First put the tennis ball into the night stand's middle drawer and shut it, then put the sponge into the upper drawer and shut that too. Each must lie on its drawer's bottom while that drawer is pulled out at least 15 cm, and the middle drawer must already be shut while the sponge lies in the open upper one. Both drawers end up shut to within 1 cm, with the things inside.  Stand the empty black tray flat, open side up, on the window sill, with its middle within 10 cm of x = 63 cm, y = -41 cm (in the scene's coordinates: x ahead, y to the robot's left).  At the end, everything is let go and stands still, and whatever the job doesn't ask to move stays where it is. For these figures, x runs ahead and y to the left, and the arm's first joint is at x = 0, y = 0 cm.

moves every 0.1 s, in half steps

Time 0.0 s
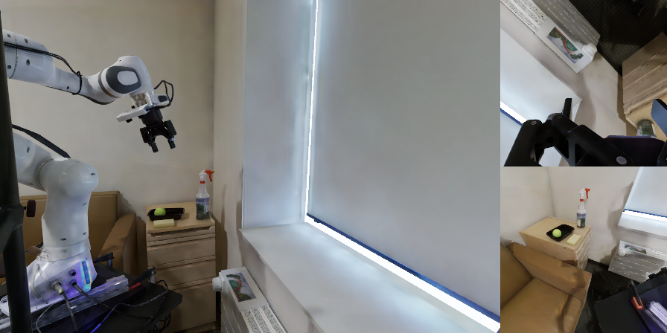C507 R418522491529594515412520544090e335476380

R493524519502498507500
R488548536502494513500
R487548540503494514500
R485560551505492518500
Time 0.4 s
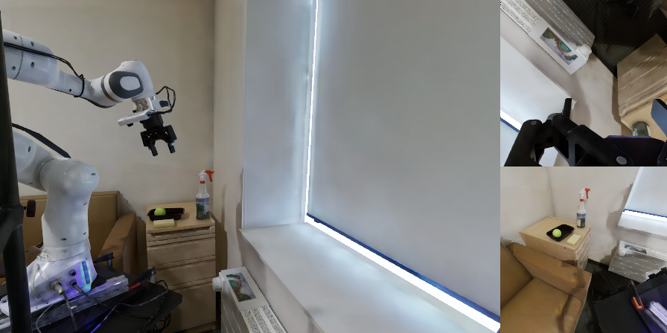C507 R417526493526595516411517543090e336475381

R485564560505490521500
R482572566505490524500
R487558554503490520500
R486560556503490520500
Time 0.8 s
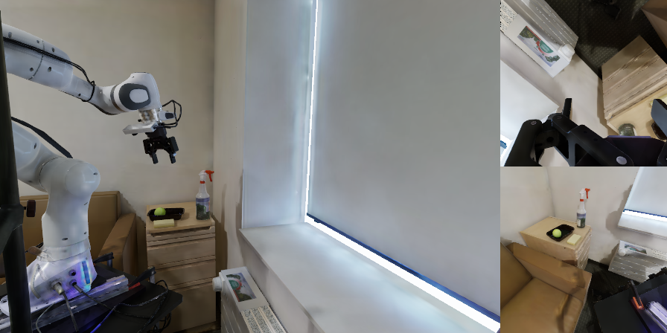C507 R415536500516597518409508540090e343470384

R486564558505488521500
R482570566506488522500
R486558553505490518500
R487560554505490518500
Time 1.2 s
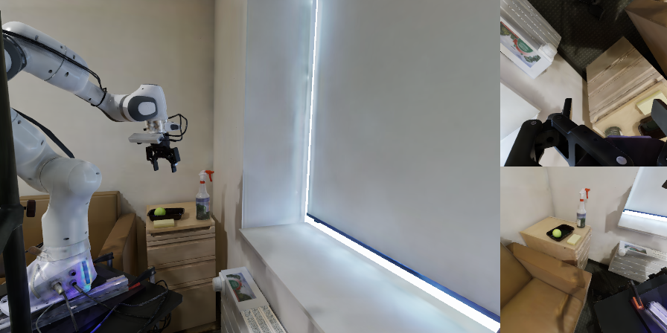C507 R412545507507598521407499536090e349465390

R486564558506488520500
R483572564506488522500
R487560554505490518500
R489562556502490518500
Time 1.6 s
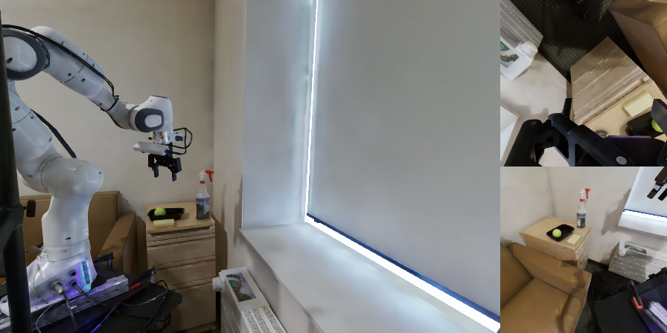C507 R410555515495597523406488532090e358460398

R488564560503490520500
R486568567505488521500
R495554558503490517500
R498556561503490517500
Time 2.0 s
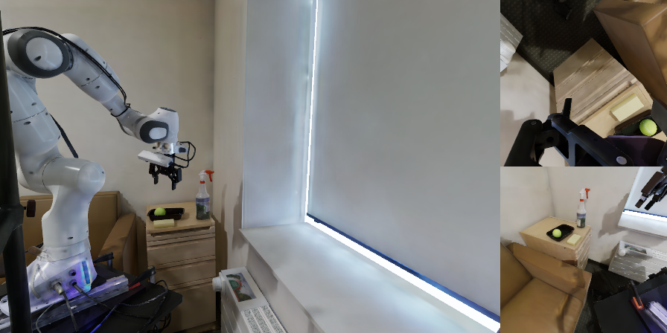C507 R406565521485596525406478527090e365457408

R496560565505490518500
R495568572506490520500
R500556561503492514500
R502562562502490513500
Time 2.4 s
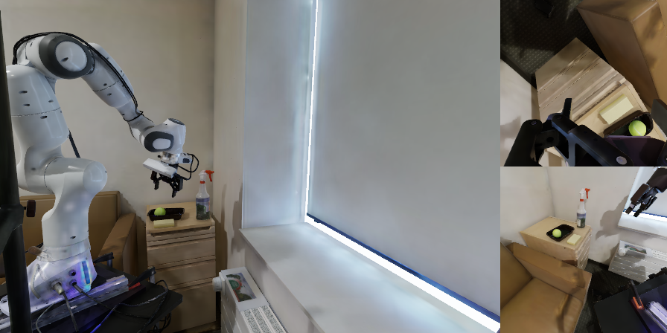C507 R403574528474593526408468523090e370455421

R501564566503490514500
R498572572505490518500
R503560561502492513500
R503566558502490513500
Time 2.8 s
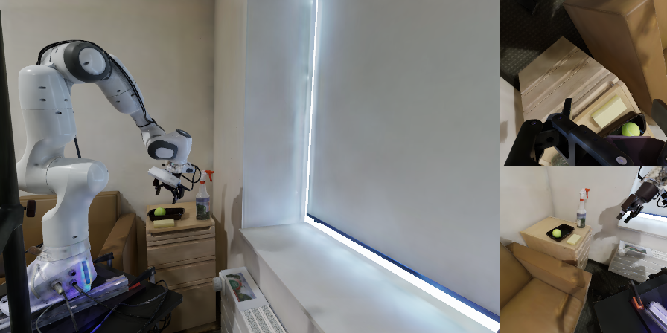C507 R401583535466590527410460519090e373455437

R496570560502488516500
R489576564505486521500
R496562554503488517500
R494568553503488517500
